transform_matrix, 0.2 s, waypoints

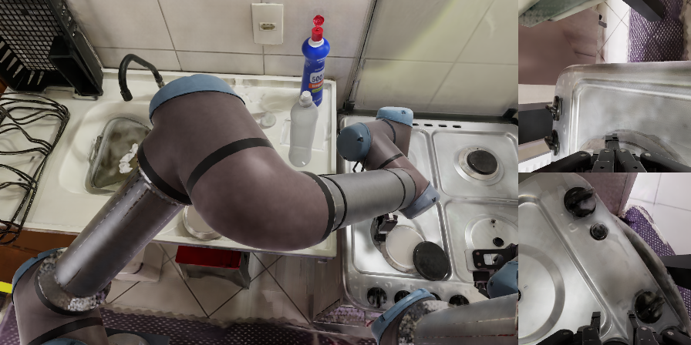R 264 -442 62, 0 0 -100, -84 54 0, 30. L 361 -238 16, -67 -6 -74, 74 7 -67, 0. Camera 77 -1 835, 47 10 -88, 11 -99 -5
right matrix: -0.538 -0.843 -0.002 0.264 -0.843 0.538 -0.005 -0.442 0.005 -0.001 -1.000 0.062; gripper: 0.030
left matrix: -0.088 0.740 -0.666 0.361 0.996 0.067 -0.058 -0.238 0.002 -0.669 -0.743 0.016; gripper: 0.000

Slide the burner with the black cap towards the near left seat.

right matrix: -0.536 -0.844 -0.001 0.264 -0.844 0.536 -0.002 -0.443 0.002 0.000 -1.000 0.062
left matrix: -0.082 0.743 -0.665 0.357 0.997 0.061 -0.055 -0.249 0.000 -0.667 -0.745 0.016
